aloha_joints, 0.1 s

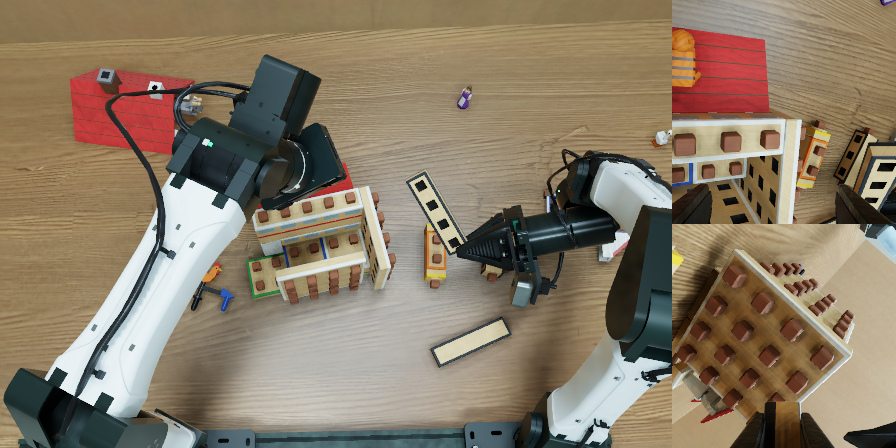R joints -12 112 65 -81 -64 99, 270 -158 130, -6 93 -35, -65 23 73, 15. L joints -27 94 95 -64 9 -48, 339 48 253, 34 -34 -87, 24 -87 43, 49. Camera 34 36 906, 34 -1 -94, -3 -100 0
[-0.469, 1.646, 1.665, -1.109, 0.151, -0.841, 0.54, -0.216, 1.963, 1.141, -1.415, -1.121, 1.728, 0.17]

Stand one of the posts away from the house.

[-0.600, 1.758, 1.768, -1.109, 0.173, -0.983, 0.55, -0.223, 1.965, 1.116, -1.415, -1.141, 1.723, 0.00]
